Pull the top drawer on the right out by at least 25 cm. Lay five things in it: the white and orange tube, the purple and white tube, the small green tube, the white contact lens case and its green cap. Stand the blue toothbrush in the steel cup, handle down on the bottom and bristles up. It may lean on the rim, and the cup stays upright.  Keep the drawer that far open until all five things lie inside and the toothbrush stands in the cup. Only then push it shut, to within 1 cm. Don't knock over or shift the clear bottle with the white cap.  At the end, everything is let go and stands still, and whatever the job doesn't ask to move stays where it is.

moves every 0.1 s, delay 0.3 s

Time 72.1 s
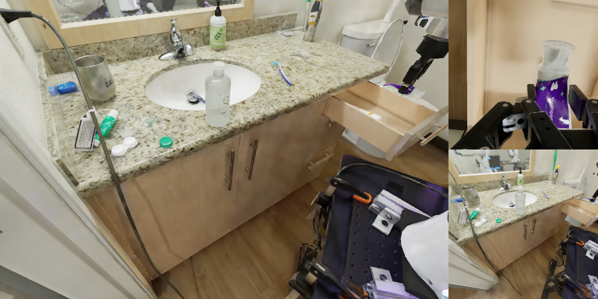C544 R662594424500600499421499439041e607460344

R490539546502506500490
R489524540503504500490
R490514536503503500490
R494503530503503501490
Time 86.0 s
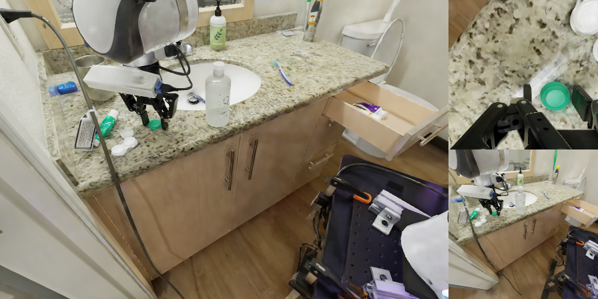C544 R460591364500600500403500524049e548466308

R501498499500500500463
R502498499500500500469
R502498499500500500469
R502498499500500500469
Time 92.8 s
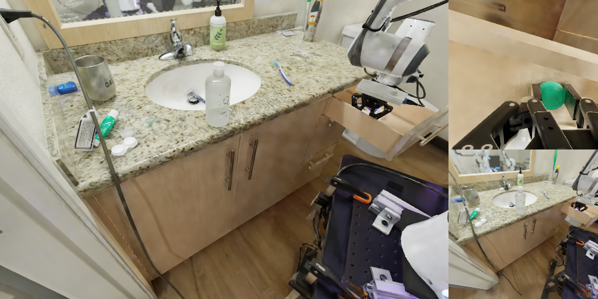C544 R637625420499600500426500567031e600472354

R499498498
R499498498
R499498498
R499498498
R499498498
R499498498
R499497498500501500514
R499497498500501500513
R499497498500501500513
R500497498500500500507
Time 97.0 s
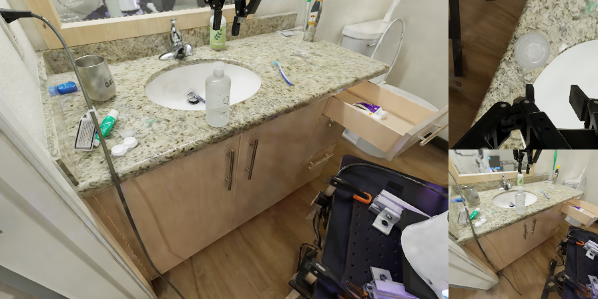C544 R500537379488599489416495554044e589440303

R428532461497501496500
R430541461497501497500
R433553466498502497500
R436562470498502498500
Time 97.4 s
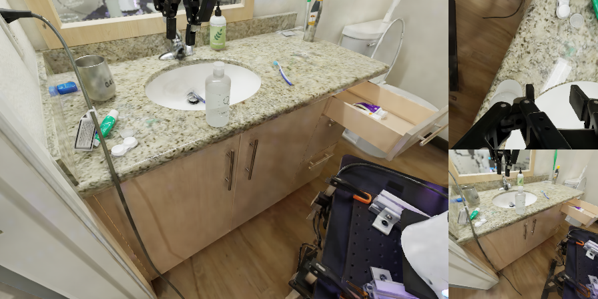C544 R478539364488598486415497552044e579443303

R443572477499502498500
R449579482
R459575490499503498500
R466568495499503498500
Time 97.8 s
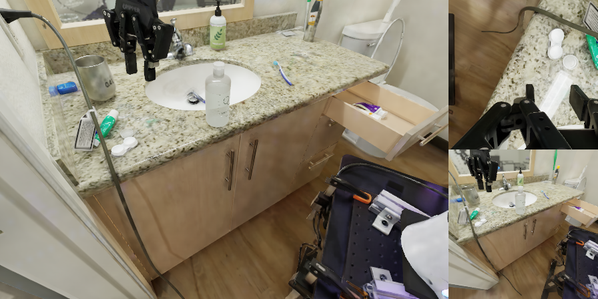C544 R461552349489598483414499550044e567449304

R475546502500503499500
R482526505
R487512506
R489505505
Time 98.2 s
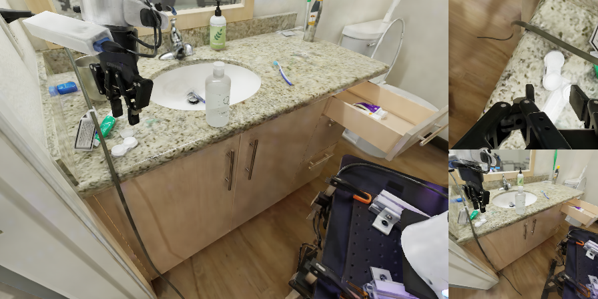C544 R451572343489598482413500550044e556457306

R491504504
R493506504
R494507503
R496507502
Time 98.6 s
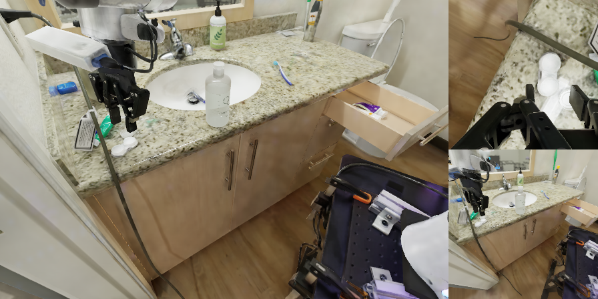C544 R449576344489598483414499550044e553460307

R498505501
R500502501
hold
R502498500
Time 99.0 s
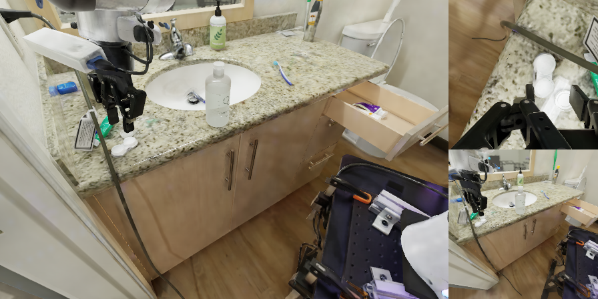C544 R447577345489598483415499552044e551461307

R503497499
R503498499
R503499499
R503499500
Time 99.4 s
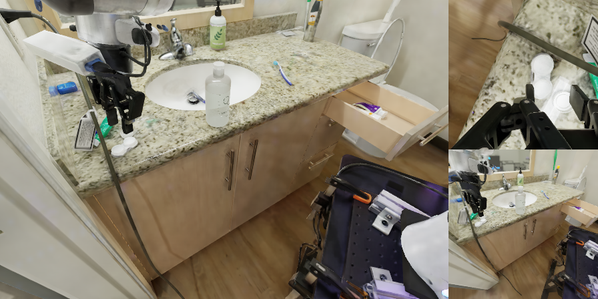C544 R447578345489598483415499552044e551462308

R502499500
R502499499
R502499499
R502499499
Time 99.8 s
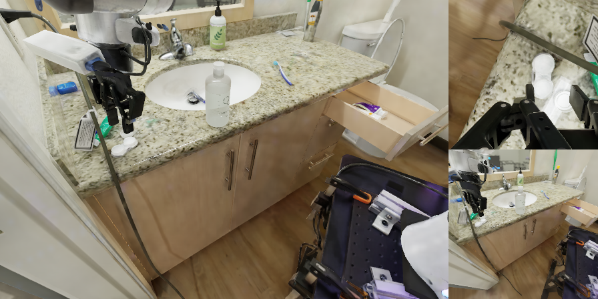C544 R447578345489598483415500552044e550463307

R501510495500501500500
R500522492500502500500
R499529491
R496533492
R494530496
R493525499501502502500
R493518500501502502500
R493513501501502503500
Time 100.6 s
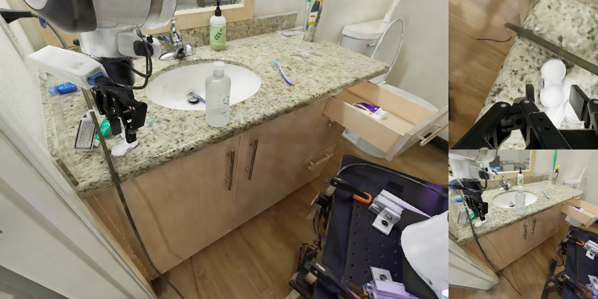C544 R448583342491598482415502553044e549464307

R492509501501502503500
R492507501501501503500
R493507501501501503500
R493506501501501503500
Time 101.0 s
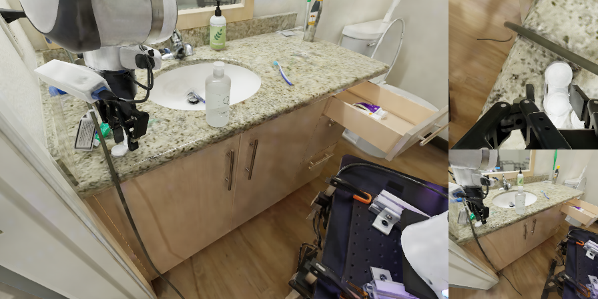C544 R448588342492598482415503553044e547466307

R493506501501501503500
R494506500
R497505500
R499503500
hold
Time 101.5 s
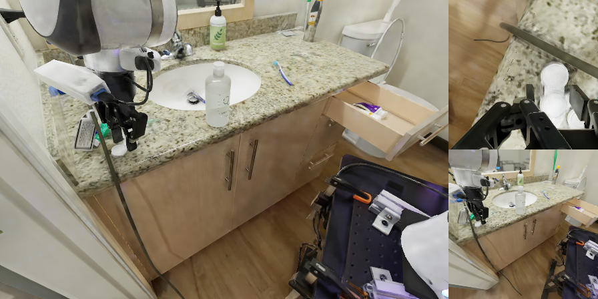C544 R447588342490598483416501554044e547466307

hold
R501498500
R501498500
R501498500
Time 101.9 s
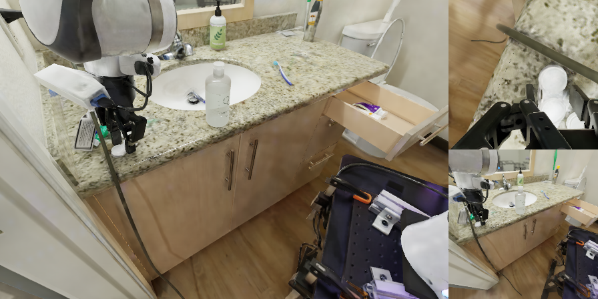C544 R446590342489598483416500554044e546467307

R501498500
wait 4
R501498500500500500460
R501497500500500500460
R501498500500500500460
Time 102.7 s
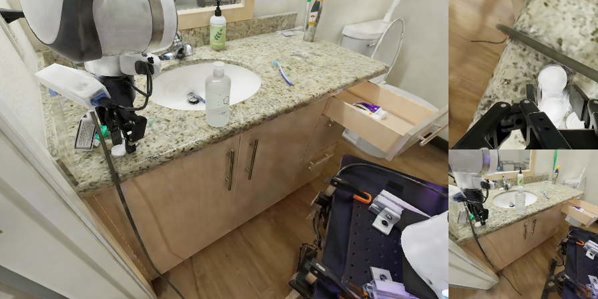C544 R446590342489598483416500554044e546467308

R501498500500500500468
R502500500500500499472
R502500499500500499472
R502500499500500499472
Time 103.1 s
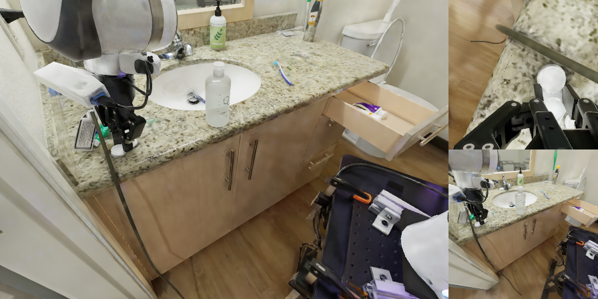C544 R446589342489598483416500554028e547467308

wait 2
R501484508
R500467516
R511452534
R521443550
R536448563501498499490
R546456569501496499490
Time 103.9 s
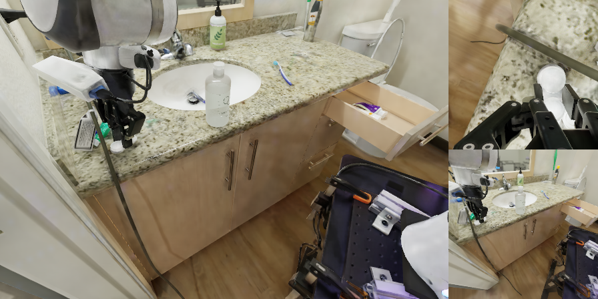C544 R446585344488598483416500555028e548465308

R554468569501496499490
R559476567500495499490
R562483564500495498490
R563486562500495498490
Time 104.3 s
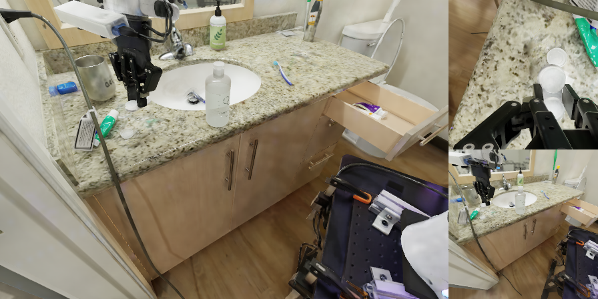C544 R456569362487598483417499556028e556459312

R565489560501496499490
R567490558501495499490
R571493553501495499490
R574495550501495499490
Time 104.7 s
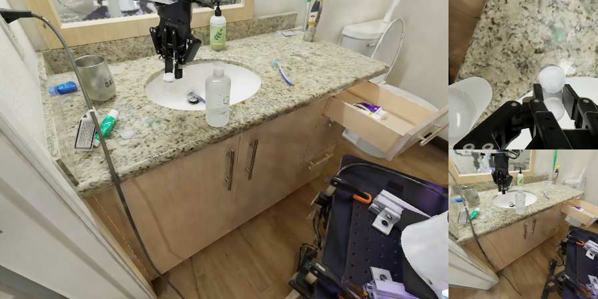C544 R474563383488598482417500555028e563456317

R578498545500495499490
R580499542500495498490
R582502537500495498490
R583504534501495499490
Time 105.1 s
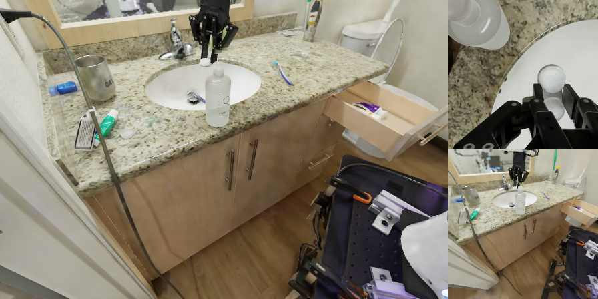C544 R496561400488598483416499554028e570454321

R584506529501495499490
R586507526501496499490
R587509523501496499490
R587510522501495499490
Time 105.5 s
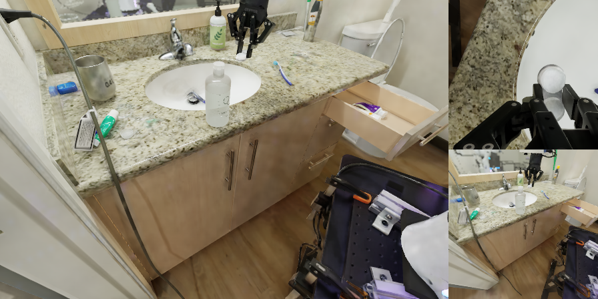C544 R524562414488598482415500553028e578452324

R587512520502495499490
R587513519502495499490
R587515517502495499490
R587516517503495499490
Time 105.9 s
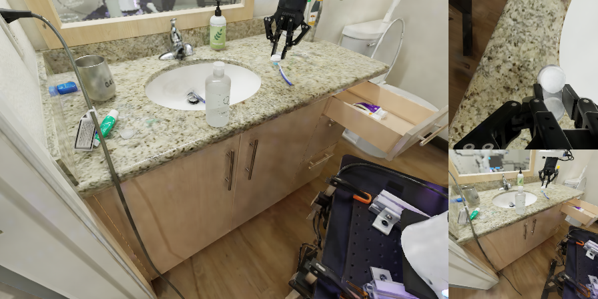C544 R548565420488597481415500553028e584451326

R587518516503496499490
R588520516503496498490
R588523515503495498490
R589526515503495498490
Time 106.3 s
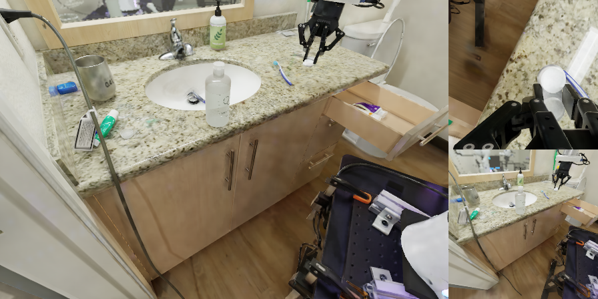C544 R574569423488597480414500552028e590450329

R589530513503495498490
R589532511502495498490
R587536505502496498490
R584539501502496498490
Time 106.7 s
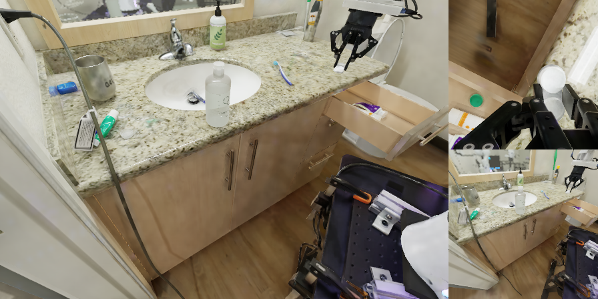C544 R601574424487597480414499551028e596451332

R577544490503496498490
R570548480503496498490
R558552472503496499490
R548555467502496499490
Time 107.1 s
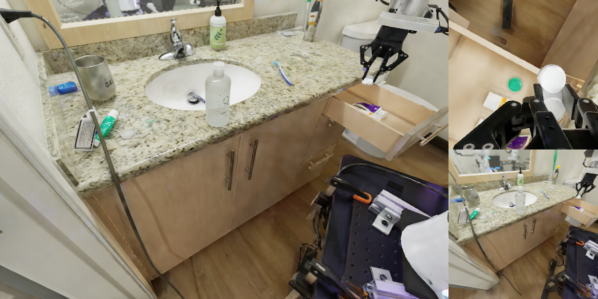C544 R628583421488597480413500550028e602455337

R534558471502496498490
R524561477502496498490
R511560488503496498490
R503558497503496498490
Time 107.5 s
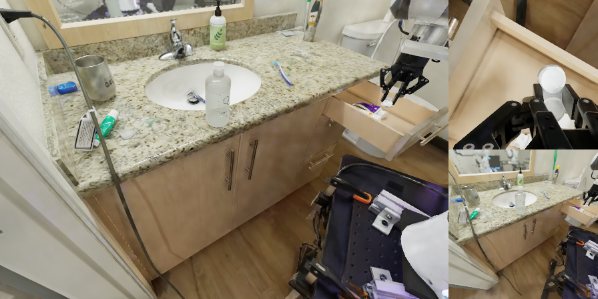C544 R645598410488597480413499549028e606458342

R500548504503497498490
R500539509502497498490
R502527511502497498490
R504520513503497499490
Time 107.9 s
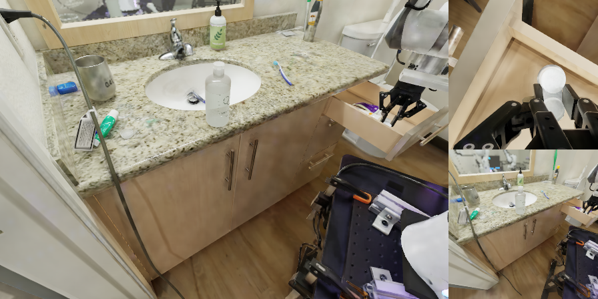C544 R646614402488597480412500548028e608463347

R504514513503497500490
R505510513503498500490
R505509512502498500490
R505508512502497499490
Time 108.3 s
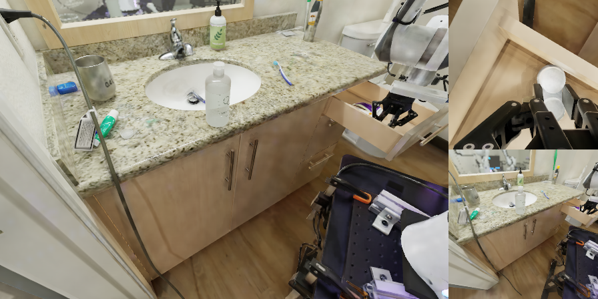C544 R645621401490597480412501548028e607467350

R505508512502497499490
R505508512502497499490
R506507511
R506506508
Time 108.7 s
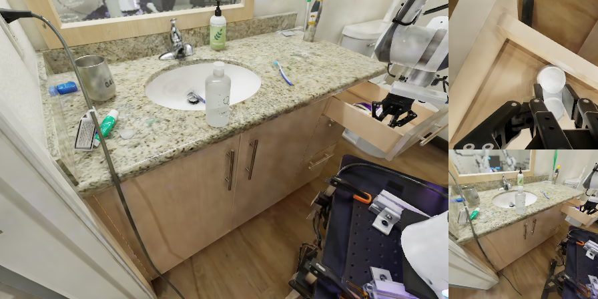C544 R645621401489597480412500548028e608468351

R505504505
R503501502
hold
R499498500
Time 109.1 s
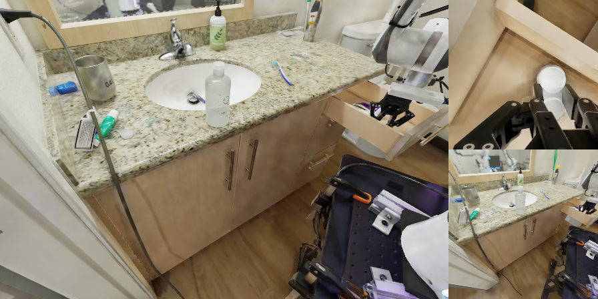C544 R646623404490598481411500546028e608469352

R499498499
R498498499
R499498499
R499498499
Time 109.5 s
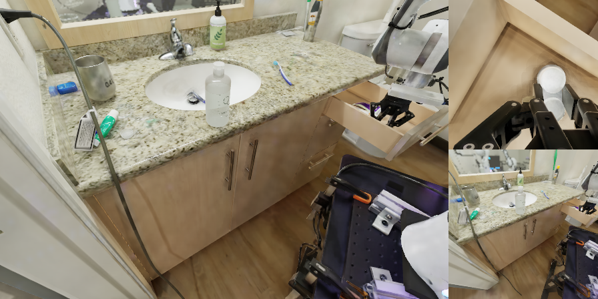C544 R647624405491598481411500545028e608470353

R499498499
R499498499
R499498499
R499497499500500500514
R499497499500500500513
R499497499500500500513
R499497499500500500506
R497482505
R496466511500499500500
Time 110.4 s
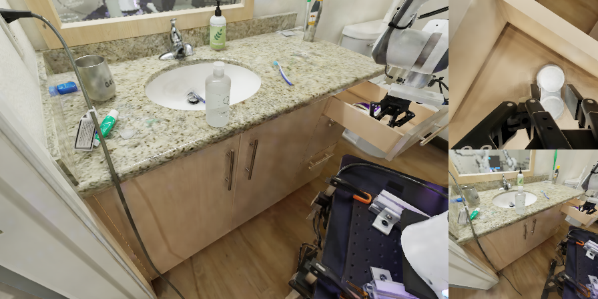C544 R647624405491598482411500545038e608470353

R490443519499497500500
R485426522498495500500
R473417523497493500500
R463416521497492499500
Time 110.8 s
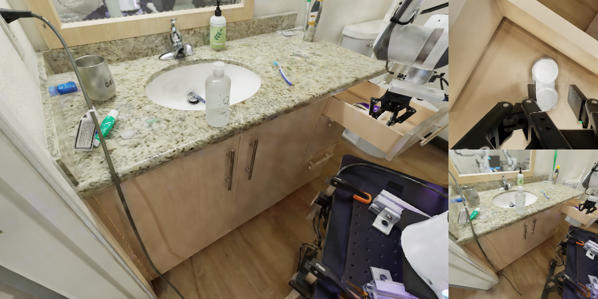C544 R646619408491598484410499545041e607468351

R451426520497491498494
R443435520496490498494
R437450524496489497493
R434461528496489496500
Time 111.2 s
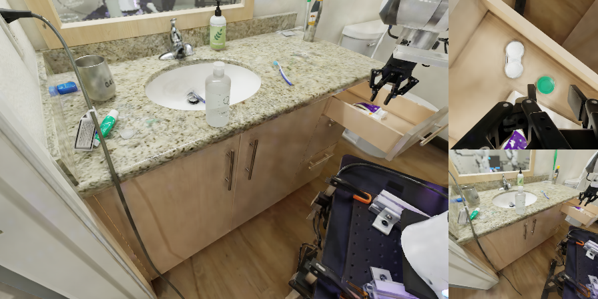C544 R637596417490598485407497537040e604458342

R432474532496489496500
R430483535496489495500
R430490538496489495500
R431496541496489494500
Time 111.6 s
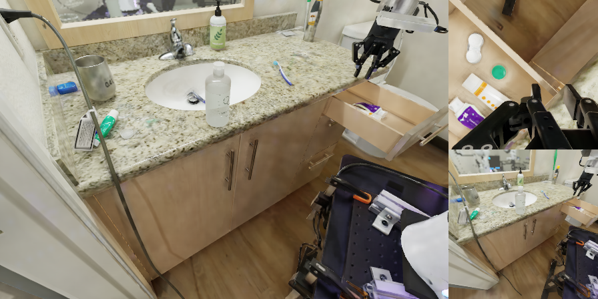C544 R616580426491598484403495524032e599453335

R432502544496490494500
R432506546496490493500
R432510547496490493500
R432512548496490493500
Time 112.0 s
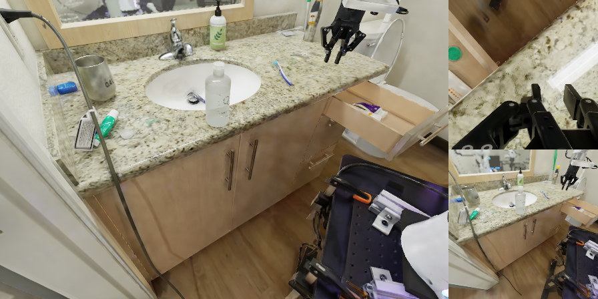C544 R591573436492598484401494512032e593456337

R441517544497492493500
R451521539497494493500
R473520528497497493500
R490517518497499493500
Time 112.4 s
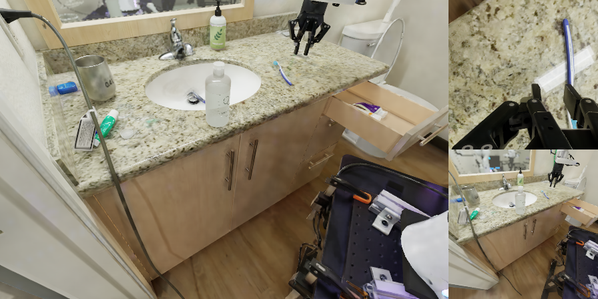C544 R568572447494598483400494500032e586465345

R501512511497501494500
R505508506497502494500
R507506503497502494500
R506506502497502494500
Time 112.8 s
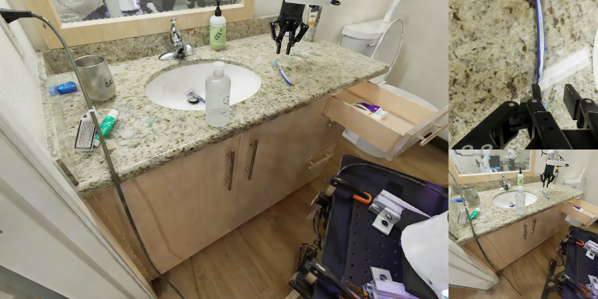C544 R557575455496598483400495495032e581475352

R504506503498501495500
R501504504500500497500
R500501503
R500499502
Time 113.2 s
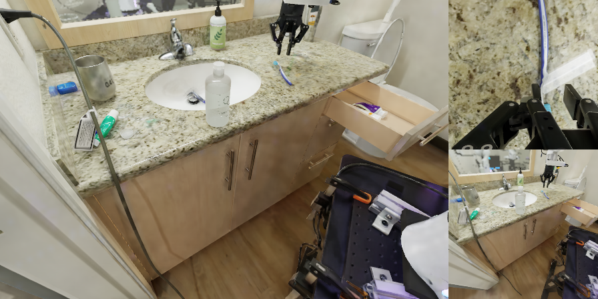C544 R558576455499598481400498496032e581478353

R500497500
R500497499
R500498498
R500499497
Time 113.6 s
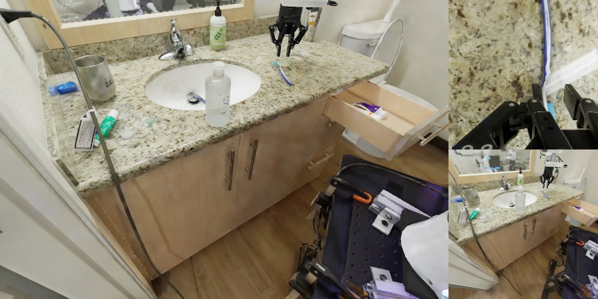C544 R558578456501598481400500496032e580480354

R500499497
R500499497
R500499497
R500499497
R500499497
R501499497
R500511494
R500523492500499500500
R499529492
R498530495
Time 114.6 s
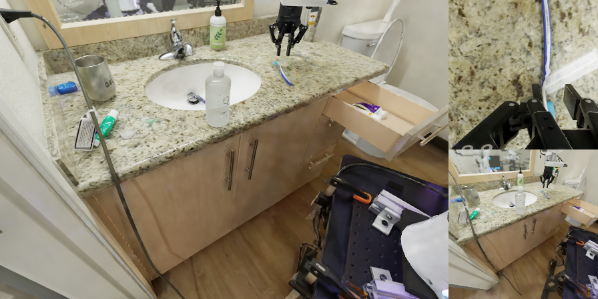C544 R558578456501598481400501496032e580480354

R498525499
R498520502502498502500
R498515504502498502500
R497513506502498502500
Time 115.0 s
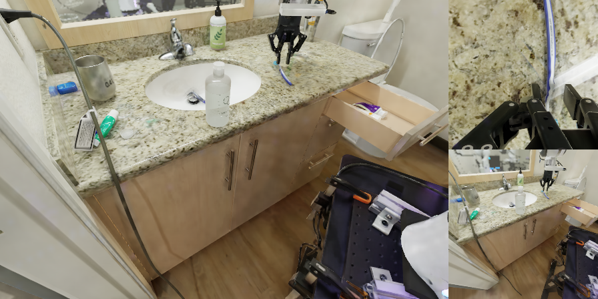C544 R559585452502598479400502496032e579480354

R496510507503498502500
R495509508503498502500
R495508508503498502500
R495507508502498502500
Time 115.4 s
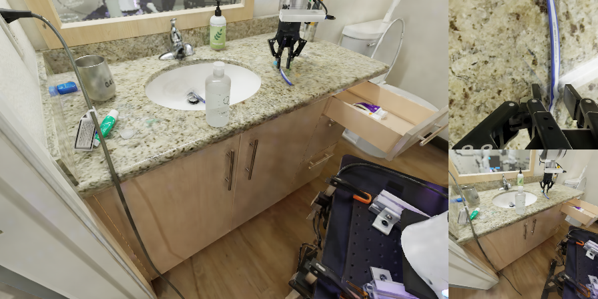C544 R559587451503598478400502496032e579480354

R496507508502498502500
R496506508502498502500
R496506507502498502500
R497505505
